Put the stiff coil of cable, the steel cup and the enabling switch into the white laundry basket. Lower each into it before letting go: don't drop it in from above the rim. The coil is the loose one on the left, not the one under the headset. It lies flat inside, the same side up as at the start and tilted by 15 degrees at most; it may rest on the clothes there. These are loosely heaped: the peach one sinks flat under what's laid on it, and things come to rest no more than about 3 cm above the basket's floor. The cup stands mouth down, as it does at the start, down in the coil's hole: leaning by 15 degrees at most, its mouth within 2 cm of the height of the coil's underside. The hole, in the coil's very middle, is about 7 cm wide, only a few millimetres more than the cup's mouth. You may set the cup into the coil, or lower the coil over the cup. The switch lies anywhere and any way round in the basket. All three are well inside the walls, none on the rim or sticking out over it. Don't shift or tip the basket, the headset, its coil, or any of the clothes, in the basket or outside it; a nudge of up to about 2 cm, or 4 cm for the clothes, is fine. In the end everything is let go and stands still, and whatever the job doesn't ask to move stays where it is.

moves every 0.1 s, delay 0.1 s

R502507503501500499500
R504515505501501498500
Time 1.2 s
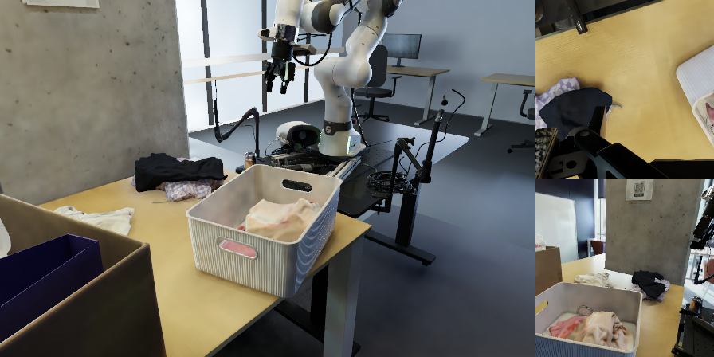C524 R504558563484597480550491414089e607476651

R509530511503503495500
R512543516504504493500
R515557521506507489494
R517567525508509486494
R519573527510511483493
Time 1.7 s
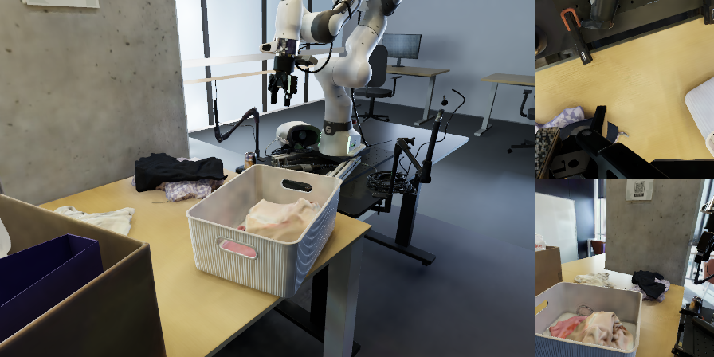C524 R509574569493599488546492412082e603474648

R519575526511512481500
R518575525511513480495
R518576525512513480500
R516572523511512481495
R515568522510510483500
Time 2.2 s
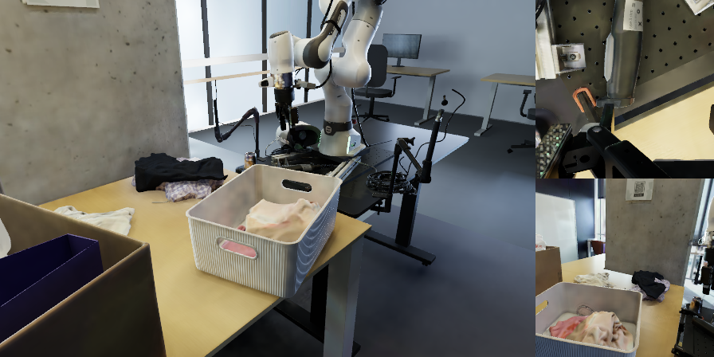C524 R518601580515599501533496406076e588466635

R511558518508509487500
R508549515506507490500
R504535510504505493500
R501525507503504495500
R497514503501503497500
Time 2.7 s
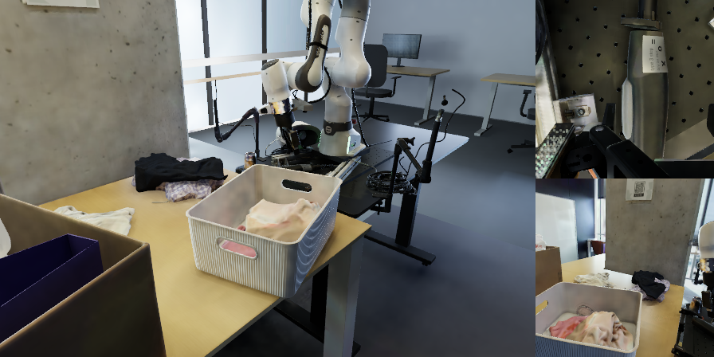C524 R524619586528596508526500403074e569462621

R495506500
R495501499
R495499498
R495499498
R496499499
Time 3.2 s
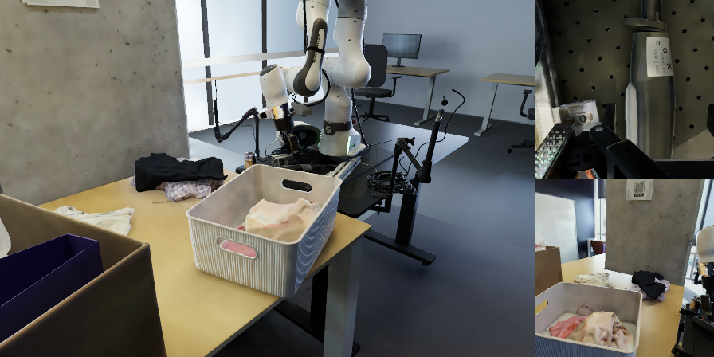C524 R524621586529595508525501403074e565463618

R496499499
R496499499
R496499499
R496499499
R496499499
R498499500
R499500500
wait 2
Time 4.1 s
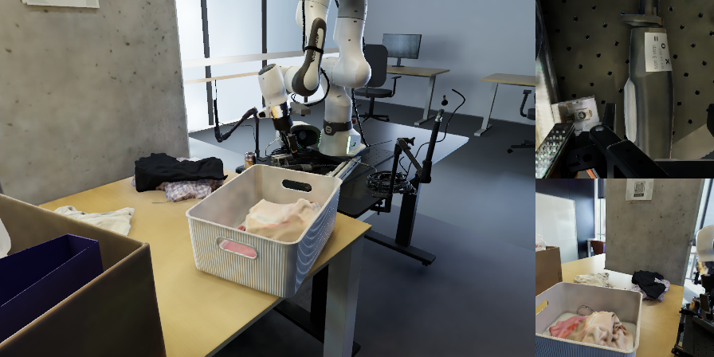C524 R523621586529595507524500403074e564463617

R506507502
R512514503
R519524504500499500495
R525532505500499500495
R525537504
R523539504
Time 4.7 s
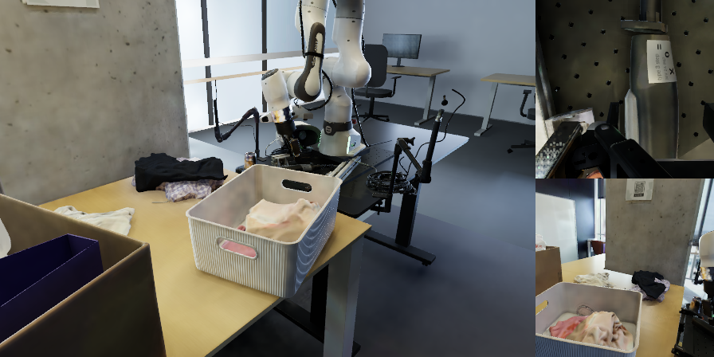C524 R527628587529596505523498403069e559464613

R517534503
R513529502
R509520501502498500460
R506512499501498500460
R503506497501498500460
